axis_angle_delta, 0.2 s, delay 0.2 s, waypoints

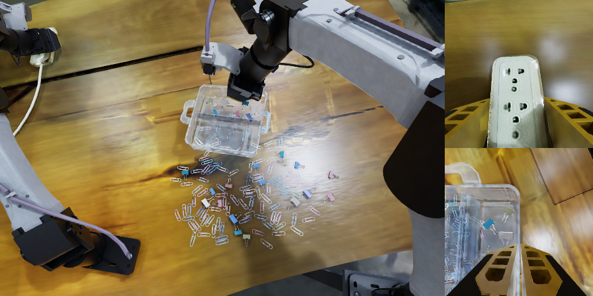R 368 54 97, 0 44 -90, 100 -5 -2, 2. L 536 665 16, 63 17 -76, 30 -95 3, 62. Camera 48 -1 563, 36 12 -92, 15 -99 -7

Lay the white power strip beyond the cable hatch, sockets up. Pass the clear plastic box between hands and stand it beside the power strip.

right position: -0.2 1.0 1.4; rotation: 0.82 -0.04 0.57 3.8; gripper: 0.0
left position: 0.1 1.4 -0.3; rotation: 0.56 -0.12 0.82 2.5; gripper: 2.1
